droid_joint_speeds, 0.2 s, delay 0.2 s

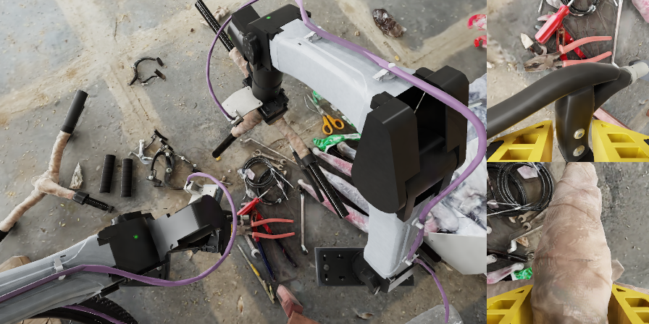R joints 32 126 103 -67 0 -92, 362 -47 257, 0 0 -100, 83 56 1, 45. L joints -64 66 22 -20 8 -62, 79 52 220, 5 -45 -89, -9 -89 44, 23. Camera 84 0 799, 26 0 -97, 0 -100 0

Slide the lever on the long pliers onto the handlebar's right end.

[0.15, -0.16, -0.23, 0.03, 0.01, -0.14, 1.00, 0.48, -0.28, 0.12, -0.53, 0.16, 0.53, 1.00]
